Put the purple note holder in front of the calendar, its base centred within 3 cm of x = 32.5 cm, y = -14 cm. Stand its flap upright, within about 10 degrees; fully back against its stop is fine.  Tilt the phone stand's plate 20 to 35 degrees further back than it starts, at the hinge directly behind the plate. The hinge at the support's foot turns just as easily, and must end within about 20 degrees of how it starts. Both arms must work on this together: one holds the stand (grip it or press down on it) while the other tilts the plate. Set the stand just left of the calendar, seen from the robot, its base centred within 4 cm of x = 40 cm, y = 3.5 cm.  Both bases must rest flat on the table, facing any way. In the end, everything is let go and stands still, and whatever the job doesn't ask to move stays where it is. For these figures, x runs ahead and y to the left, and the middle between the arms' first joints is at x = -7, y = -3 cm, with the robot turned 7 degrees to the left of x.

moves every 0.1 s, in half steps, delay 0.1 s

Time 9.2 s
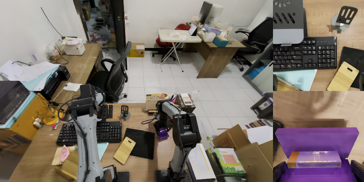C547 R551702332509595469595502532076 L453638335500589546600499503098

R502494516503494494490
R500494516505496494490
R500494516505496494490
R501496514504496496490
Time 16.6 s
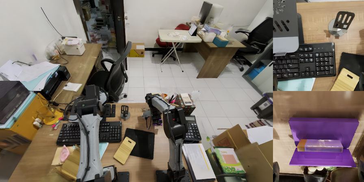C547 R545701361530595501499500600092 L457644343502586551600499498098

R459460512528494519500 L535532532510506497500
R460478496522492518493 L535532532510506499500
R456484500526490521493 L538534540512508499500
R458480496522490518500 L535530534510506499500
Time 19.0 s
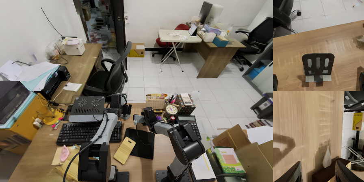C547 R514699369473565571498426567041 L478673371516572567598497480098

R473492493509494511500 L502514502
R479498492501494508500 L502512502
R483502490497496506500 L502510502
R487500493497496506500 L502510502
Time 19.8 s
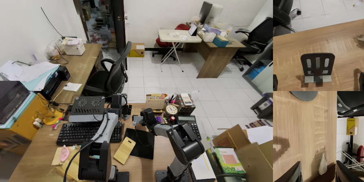C547 R511698369467560573499423563041 L478675371515573567598497481098

R494498497
hold
hold
hold
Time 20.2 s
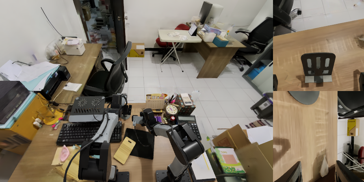C547 R510698369466560573500423564041 L478675371515573567598498481098

hold
L502504504
L501510506
L503522512
L504530517
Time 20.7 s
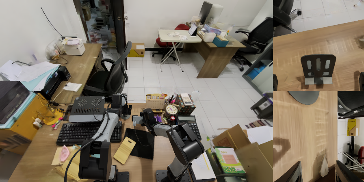C547 R510698369466560573500423564041 L478676372515572567598498481098

L504538519
L504540519
L504538519500498500500
L504534519
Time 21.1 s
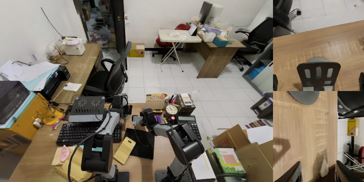C547 R510698369466560573500423564041 L479683377515572568598498481098

L503528514
L501524512
L501516508
L502512504
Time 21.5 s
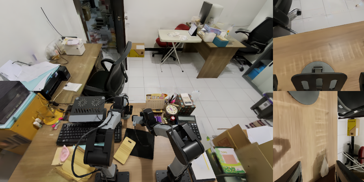C547 R510698369466560573500423564041 L479687379514572568598498481098

L502506502498500500495
L500504502498500500495
L500502504500500500491
L502500504500500500493
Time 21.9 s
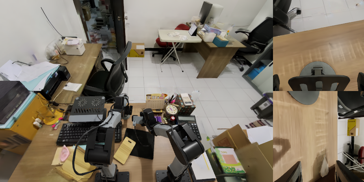C547 R510698369466560573500423564041 L479688379514573567598498482092

L502498504500500500490
L500498504500500500493
L500496504502500500491
L499496506502500500494
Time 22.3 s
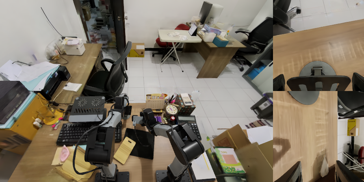C547 R510698369466560573500423564041 L480689379514573567598498482080

L500496504502500500491
L500496504500500500493
L500496504502500500460
L500496504502500500460
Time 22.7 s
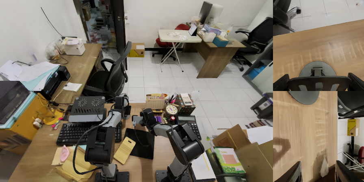C547 R510698369466560573500423564041 L480689379514573567598498482064

L500494504502500500460
L500494504502500500460
L500494504502500500460
L500490504
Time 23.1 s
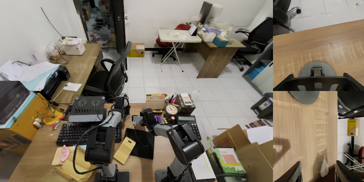C547 R510698369466560573500423564041 L480689379514573567598498482058

L500486504
L502478504
L502472504
L503464506
L507456509
L517450512
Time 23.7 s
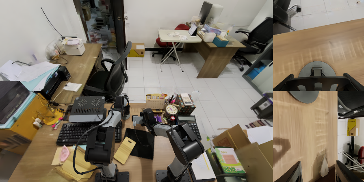C547 R510698369466560573500423564041 L479689379514574565598498482058

L523446512
L517454512506500499490
L507462509506498499490
L502472504
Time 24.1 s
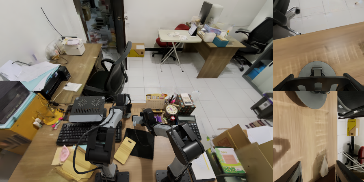C547 R510698369466560573500423564041 L482685380514574566598498481058

L502476502
L502476502
L502476502
L502476504
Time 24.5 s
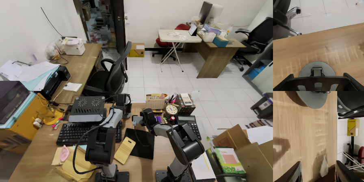C547 R510698369466560573500423564041 L482685380514574566598498482058

L502478502
L502480502
L500486500
L500492500
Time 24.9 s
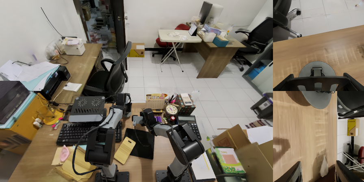C547 R510698369466560573500423564041 L482682381514573567598498482058

hold
hold
hold
hold
R500502502502496498478 L512502503500506500490
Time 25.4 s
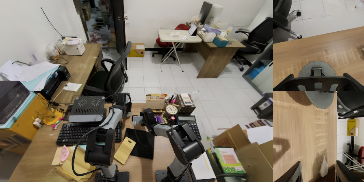C547 R510698369466560573500423564041 L482682381514573567598498482058

R500504502502492496478 L525504509500510500490
R502510502505486494486 L547506517500520500490
R502516502505480492495 L560512522498526500490
R500526502505472488493 L564526524496530502490
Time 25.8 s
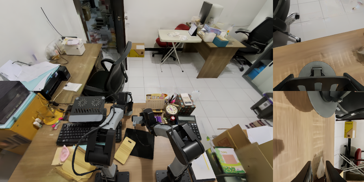C547 R509697369464558573496421561017 L486679383516571569598499478058

R500536502505466486495 L566540519492532501490
R500544500504464484495 L563546514492530501490
R498546496504462484500 L561544514492530501490
R496542498503464486500 L551550513492524499490
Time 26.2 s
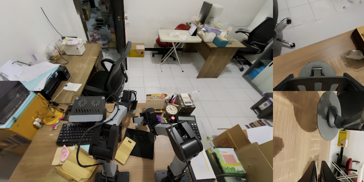C547 R509698371457555571484418554007 L495680386524571566594499466058

R496540498503466488500 L543554512494520499490
R491540507501472490495 L533556507494514499490
R486534517501478494495 L528552505494512499490
R485526525500484496500 L522548502494510499490
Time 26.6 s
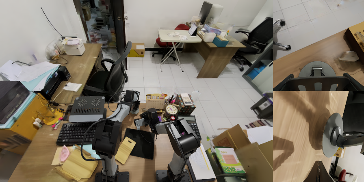C547 R509704370450558565470419549000 L501684388528571564592499460058

R487512533502490500500 L516546502494508499490
R489506533502494500500 L514544499494508499490
R491508531 L512546497492506499490
R491510529 L513548495492506499490
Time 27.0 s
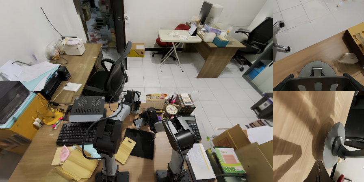C547 R507705372449557564467418547000 L502684389529571565591499460058

R491514529 L511548495492506499490
R491514527 L509546493492506501490
R494512523 L507548493490506501490
R496510518 L507548493490506501490
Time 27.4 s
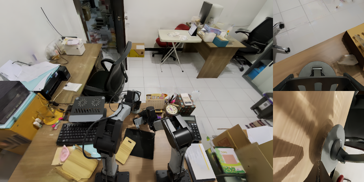C547 R506706375449557564467418547000 L502684389529570565591500459058

R497508514 L507546493490506501490
R497508514 L507538493492506501490
R499508514 L505524492494504499490
R499508514 L503514492
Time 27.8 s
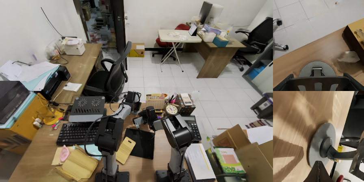C547 R506706376449557564467418547000 L503689389530572562591499458058

R497508510 L501510494
R499506506 L500508496
R502502504 L498508496
L498508496
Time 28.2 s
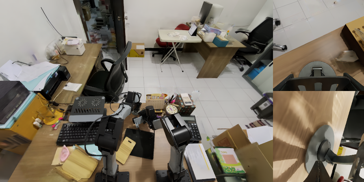C547 R505707377448557563467418547000 L503689388531572562590498457058

L498508496
L498508496
L498506496
L498506498
L498506498
L498504498
L498504498
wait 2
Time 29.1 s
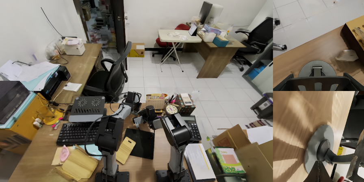C547 R505707377448557563467418547000 L503690388531573561590498457058

R500506504502500500500
R499510510 L500502500
R501514512504500502500
R501510514
R499510506500500500500
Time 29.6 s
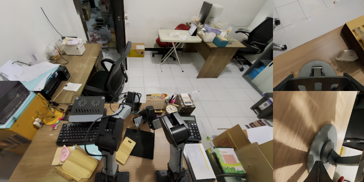C547 R505709378448557563467418547000 L503690388531573561590498457058

R500512496496500500500
R501510492494500499500
R501516488492498497500
R501514488492498497500
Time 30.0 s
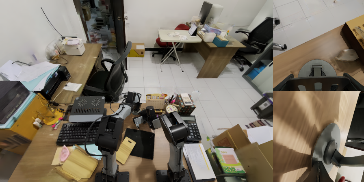C547 R506710379448558563467418548000 L503690388531573561590498457058

R501514488494500497500
R501514488 L500500502498500502490
R503514488 L502500502496500504490
R503514488 L503498506491500505490
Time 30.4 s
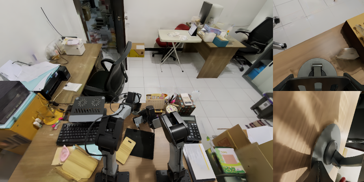C547 R506710379448558562467419548000 L503693387529576559591498458058

R503514488 L506486517491502505490
R503514488 L510478521489502505490
R503514488 L512478523487502507490
R505514488 L512478523485502509490
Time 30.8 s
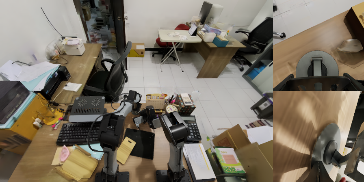C547 R506710379448558562467419548000 L503695387526583550591497458058

R507512491 L512478525485502509490
R507514491 L512476525491502505490
R505512490 L512476525494502503490
R505512490 L510476521498502502490
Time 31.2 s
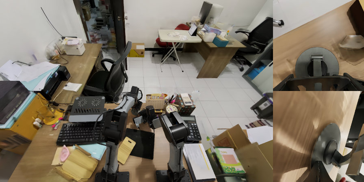C547 R506710379448558562467419548000 L503696387520590538591497458058

R505512490 L510474521502502500490
R505510492 L508474519
R503510492 L508472519508502499490
R503510492 L508472519508502497490
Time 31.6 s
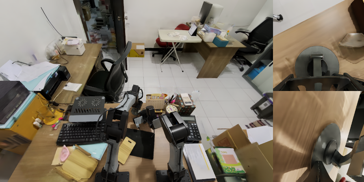C547 R506710378448558562467419548000 L503697387518593533591497458058

R503510494 L506472519508502497490
R500500502502500502500 L506474519508502497490
R497490508506500503500 L504476517508500497490
R497488510508500503500 L503482514508500499490
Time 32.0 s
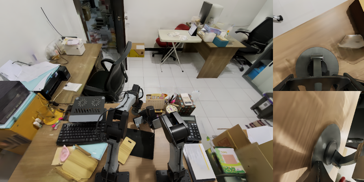C547 R506710378448558563467419548000 L504695388519592534591497458058

R495484514510500505500 L501488508
R492478517512500505500 L499490508
R492480517510500505500 L498492504
R497478512508500505500 L498492504
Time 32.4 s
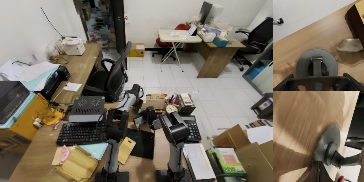C547 R506710378448557564467418547000 L505694389519591535590497458058

R499478508508500505500 L496494502
R502478502508498505500 L498494502
R502478500508498503500 L498494502
R500476502506498503500 L498494502
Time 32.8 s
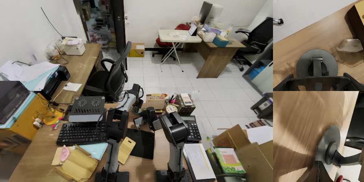C547 R507711377448556564468417546000 L505694390520591536590497457058

R497474508508498505500 L498496500
R495472512508498505500 L498498498
R495472512508498505500 L496498496
R495472512508498505500 L498498496
R495472512508498505500 L498498496
R495472512508498505500 L498498496
R495474512508498503500 L498498498
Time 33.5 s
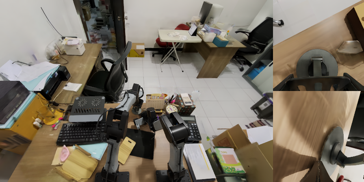C547 R507711377448556564468417546000 L505694390520591537590497457058

R495474512508498503500 L498498498
R495474512508498503500 L498498498
R495474510508498503500 L498498498
R493478509506498503500
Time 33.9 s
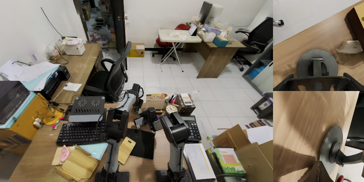C547 R507710377448556564468417546000 L505694390520591537590497457058

R495484508
R495490508
R495492508
R497492508
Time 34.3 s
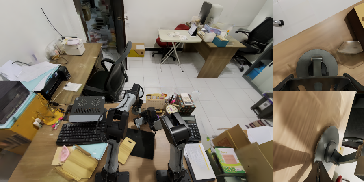C547 R507709377447555565468416545000 L505694390520591537590498457058

R497492508
R497492508
R497494506
hold
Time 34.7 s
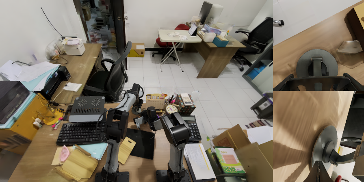C547 R507708378447554565469416544000 L505693390520591537590498457058

hold
hold
R497502506 L500506498
R495502514 L500510498
R492506517 L498510498
